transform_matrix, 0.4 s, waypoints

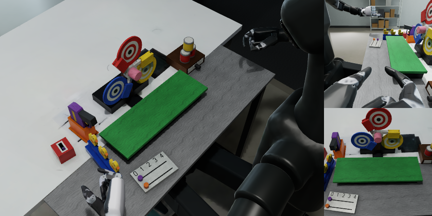R 373 -317 193, -4 98 -18, 100 4 0, 22, tips 12 99 168, 13 140 185, -2 93 119, -22 96 123, -41 100 123. L 363 399 197, 95 13 -29, 16 -99 6, 50, tips 30 97 166, 32 168 174, 30 105 106, 50 108 102, 68 113 99. Camera -67 579 1036, 43 -45 -78, -72 -70 0
right matrix: -0.006 0.999 -0.041 0.373 0.178 0.042 0.983 -0.317 0.984 -0.001 -0.178 0.193; gripper: 0.022; thumb: 0.012 0.099 0.168; index: 0.013 0.140 0.185; middle: -0.002 0.093 0.119; ring: -0.022 0.096 0.123; little: -0.041 0.100 0.123
left matrix: 0.277 0.155 0.948 0.363 0.097 -0.986 0.133 0.399 0.956 0.055 -0.288 0.197; gripper: 0.050; thumb: 0.030 0.097 0.166; index: 0.032 0.168 0.174; middle: 0.030 0.105 0.106; ring: 0.050 0.108 0.102; little: 0.068 0.113 0.099

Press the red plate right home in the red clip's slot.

right matrix: -0.012 0.999 -0.036 0.374 0.178 0.037 0.983 -0.318 0.984 0.005 -0.179 0.195; gripper: 0.028; thumb: 0.012 0.100 0.167; index: 0.013 0.139 0.185
left matrix: 0.276 0.160 0.948 0.358 0.100 -0.986 0.137 0.407 0.956 0.057 -0.288 0.194; gripper: 0.056
